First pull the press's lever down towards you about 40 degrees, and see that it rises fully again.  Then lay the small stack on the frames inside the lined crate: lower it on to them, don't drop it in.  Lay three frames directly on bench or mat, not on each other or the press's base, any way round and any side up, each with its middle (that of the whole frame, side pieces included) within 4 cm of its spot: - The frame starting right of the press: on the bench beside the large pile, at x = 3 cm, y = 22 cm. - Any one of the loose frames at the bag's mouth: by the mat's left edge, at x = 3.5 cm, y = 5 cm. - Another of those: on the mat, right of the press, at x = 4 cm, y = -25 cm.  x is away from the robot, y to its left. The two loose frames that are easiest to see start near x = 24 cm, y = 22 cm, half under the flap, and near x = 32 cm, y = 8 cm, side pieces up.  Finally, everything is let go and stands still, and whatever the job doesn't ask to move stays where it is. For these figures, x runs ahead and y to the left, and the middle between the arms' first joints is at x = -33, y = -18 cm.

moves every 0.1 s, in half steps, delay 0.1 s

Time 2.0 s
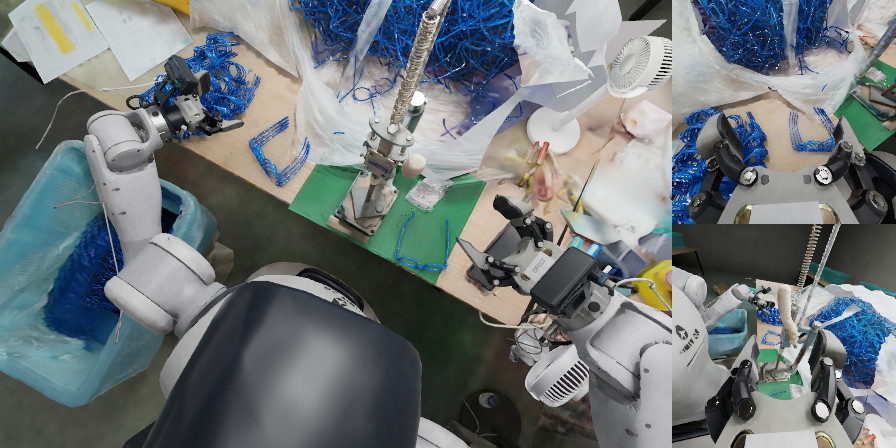C579 R545619278426498567566480573070e595631157 L443683359580528554556500417126e399703256

R464486525503486498500
R483492514502494499500
R493498504
R501500502
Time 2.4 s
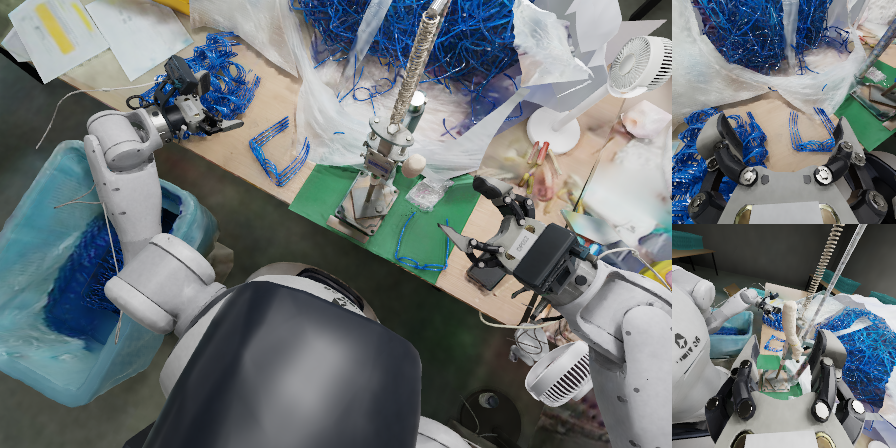C579 R538617281421498561559477577070e595622165 L443683359580528554556500417126e399703256

hold
hold
R489502512
R477502527
R459506543
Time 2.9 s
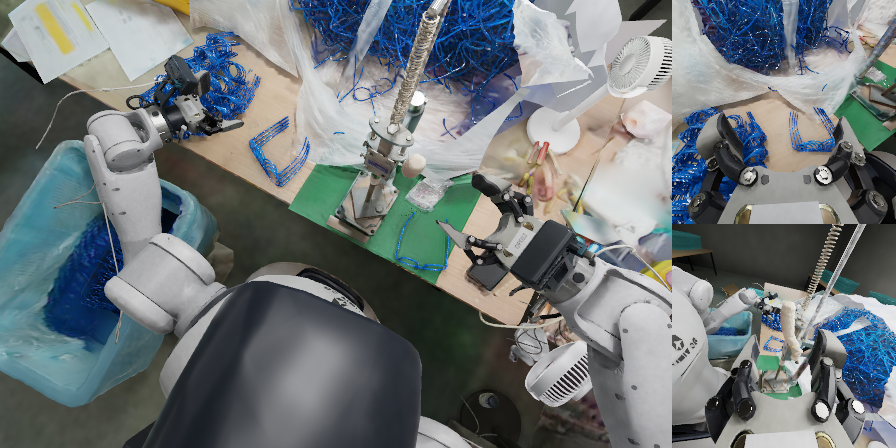C579 R537617283421498561560477577070e595621167 L443683359580528554556500417126e399703256

R449508554
R450510549
R458506539
R468502528
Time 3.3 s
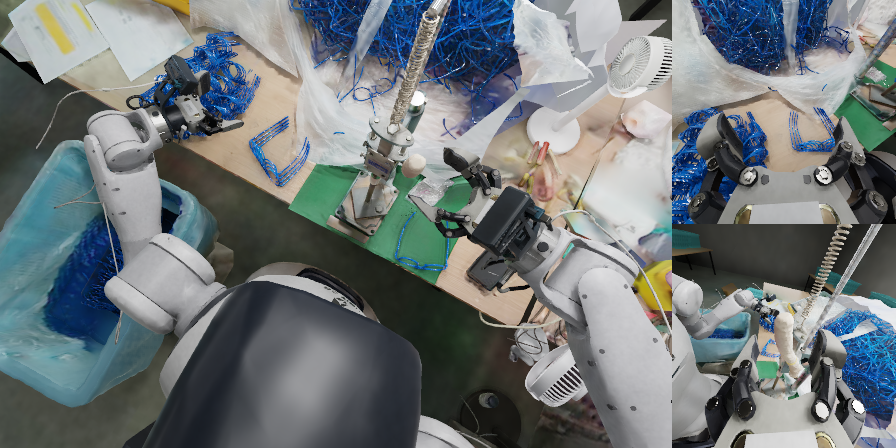C579 R528618293421498561560477577070e594614176 L443683359580528554556500417126e399703256

R472500523
R484500513500498500460
R495500503500498500460
R500500500501500502460
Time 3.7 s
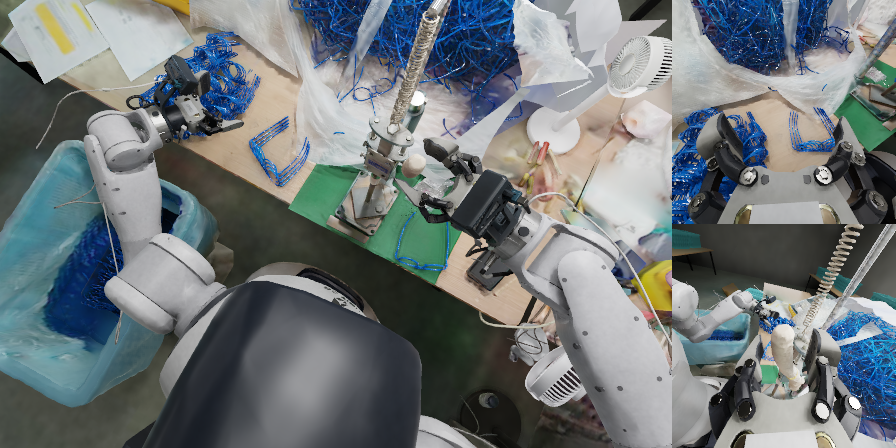C579 R524618296420498560559477577048e593612182 L443683359580528554556500417126e399703256

R500500500500500500461
R501500502498500501472
R503500501498500501472
R503500501498500501472
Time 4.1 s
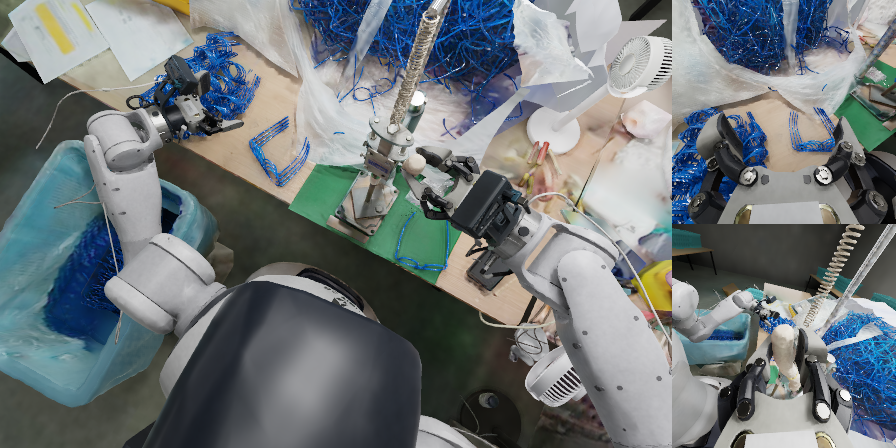C579 R524618296420498560559477577028e593612182 L443683359580528554556500417126e399703256

hold
hold
hold
hold
R497504495504502500490
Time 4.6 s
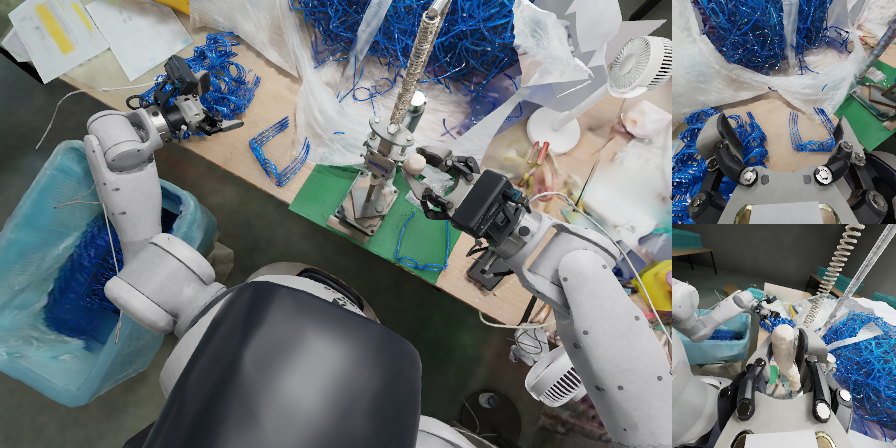C579 R524618296420498560559477578028e594612182 L443683359580528554556500417126e399703256

R492506488509502496490
R485514476517500489490
R478520466522498486490
R475524461525498484490
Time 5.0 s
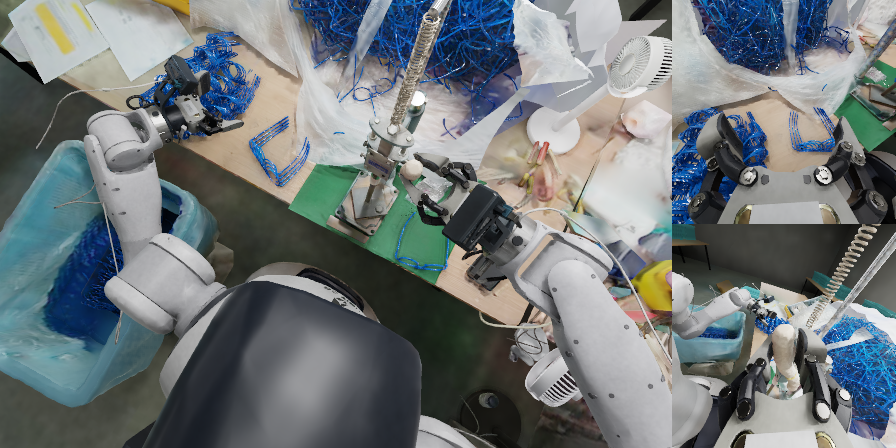C579 R523619294421496561559467574027e595614179 L443683359580528554556500417126e399703256

R474528460525498484490
R475532461525498484490
R476532463525498484490
R477534465525498484490
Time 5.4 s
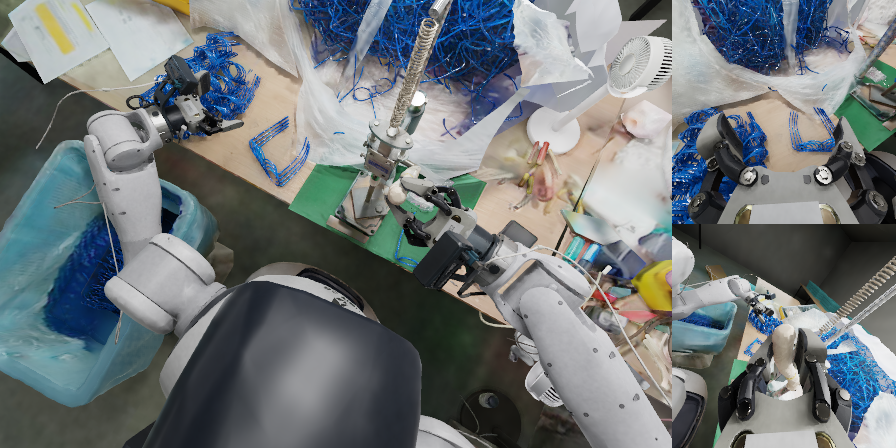C579 R518624287421494560553446565027e596619175 L443683359580528554556500417126e399703256

R478536466525498484490
R481538470525498484490
R482540471525498484490
R485538476523498488490
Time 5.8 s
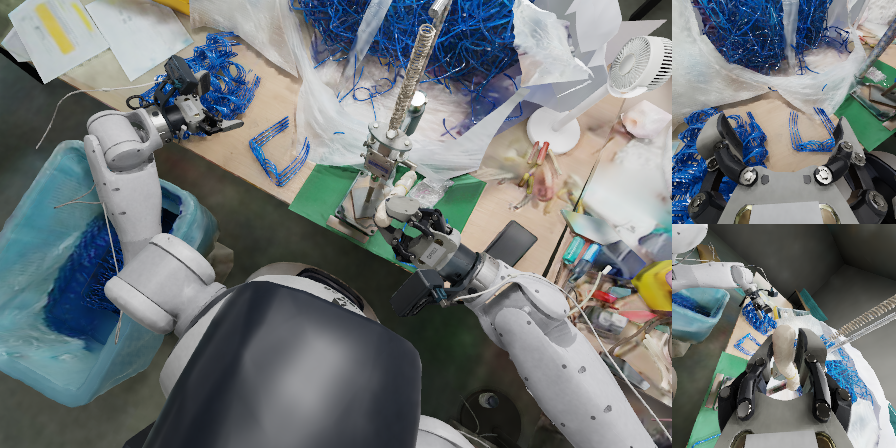C579 R515631281420493559545429553027e598623172 L443683359580528554556500417126e399703256

R487534480520498490490
R490526485513498491490
R492518488508498495490
R496512493
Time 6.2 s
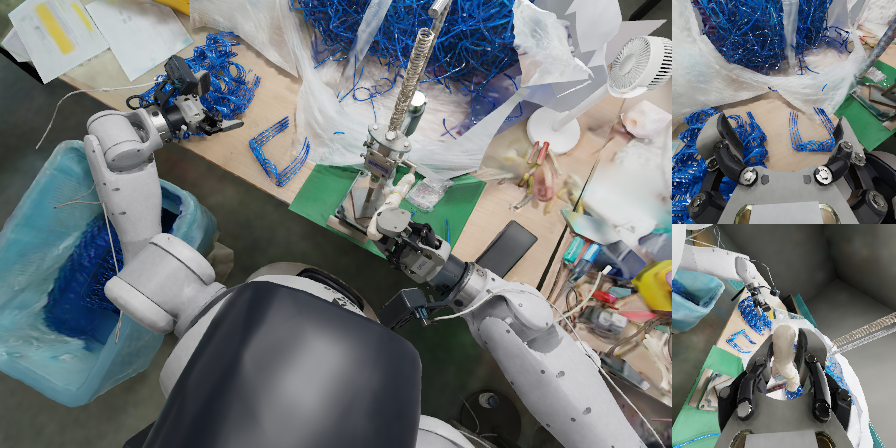C579 R513636278419491558539419544026e599626172 L443683359580528554556500417126e399703256

R497506495
R498504497
R498504497
R498504497
R498504497
R498504497
R498504497
R498504497
R498504497
R498506497
R498506497
R498504497
R500496500494500502490
R502490503489500505490
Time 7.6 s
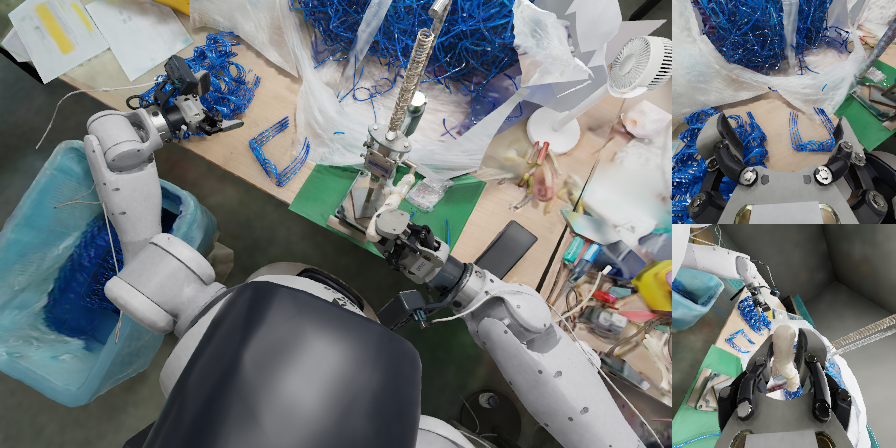C579 R513636278419491557540419543026e599626172 L443683359580528554556500417126e399703256

R506478510480498510490
R509468518474498515490
R512466523470498517490
R513466525469498515490
